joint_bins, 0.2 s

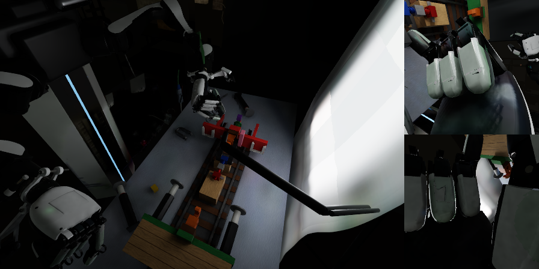R joints -37 -1 23 -114 -28 40, 357 -363 232, 20 0 -98, -97 -13 -20, 34, tips 39 98 68, 40 38 74, 23 74 8, 39 72 -5, 53 72 -17. L joints 17 -34 49 102 -41 39, 421 192 211, 40 4 -91, 0 -100 -4, 18, tips 29 -95 72, 31 -50 72, 20 -74 9, 32 -73 -5, 47 -73 -20. Camera 619 -317 679, -32 60 -73, 88 47 0

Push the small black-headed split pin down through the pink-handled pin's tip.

128 128 128 128 128 128 109 128 128 128 128 128 128 128 128 128 128 128 128 128 128 128 153 121 125 73 150 199 0 128 128 128 128 128 128 128 128 128 128 128 128 128 128 128
